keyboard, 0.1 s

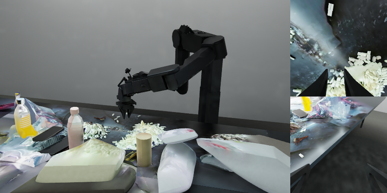R -161 685 2049, -87 39 -31, -34 -2 94, 99. L -109 736 1677, -2 100 5, 88 -1 48, 27. Camera 811, 0 34 94, 100 0 0

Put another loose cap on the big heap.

L> a12 f7 w20 e2
